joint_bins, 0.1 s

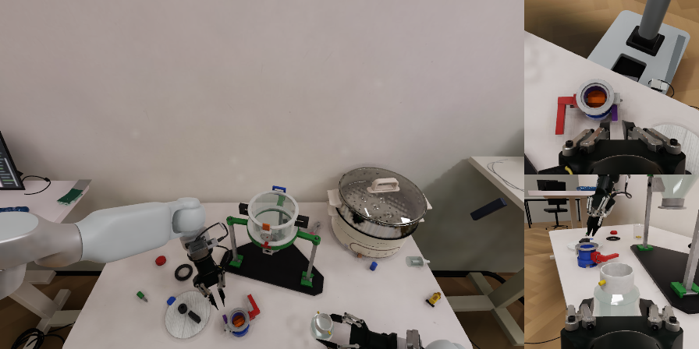R joints -75 43 12 83 27 20 -53, 355 -167 44, 35 87 -34, 93 -37 -1, 63. L joints -15 -57 80 -72 -17 -30 71, 401 127 76, -41 -25 -88, -49 87 -2, 18. Camera 100 -9 833, 76 2 -65, 2 -100 -1

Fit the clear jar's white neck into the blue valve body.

135 130 123 125 125 127 121 64 128 128 128 128 128 128 128 51
